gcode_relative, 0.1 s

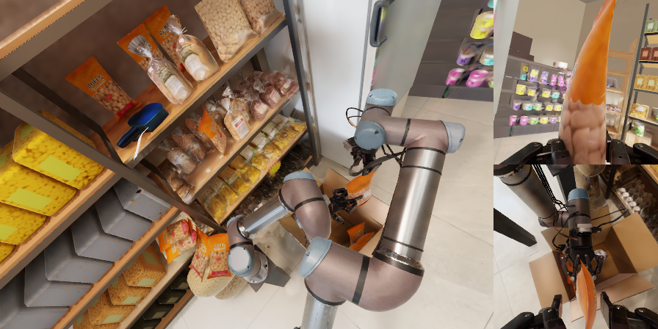R 606 83 1002, -24 -3 -97, 43 89 -13, 50. L 598 75 779, 91 -42 0, -42 -89 19, 42. Camera 165 -101 1802, 18 60 -78, 67 -65 -35

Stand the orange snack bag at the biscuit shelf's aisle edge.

T1 G91 G1 X0.0 Y0.0 Z0.0 A0.0 B0.0 C0.0 S49.5
T2 G91 G1 X5.8 Y23.3 Z18.4 A0.2 B-0.2 C2.0 S41.9
